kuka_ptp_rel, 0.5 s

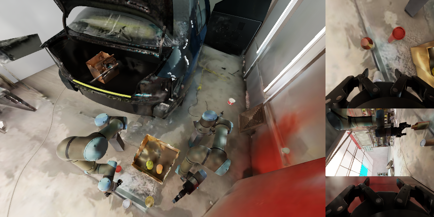R joints -126 -16 97 -269 -113 -89, -583 -89 487, -51 85 12, -10 7 -99, 87. L joints 264 -40 127 -178 -90 -48, -459 388 243, -1 0 -100, 68 -74 0, 87. Camera -578 33 1508, 63 -8 -77, -7 -100 4

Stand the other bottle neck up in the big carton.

R: GRIP(87.4)
L: PTP_REL {A1 -14.94, A2 5.51, A3 2.34, A4 -7.81, A5 -0.05, A6 -0.11}
L: GRIP(87.6)
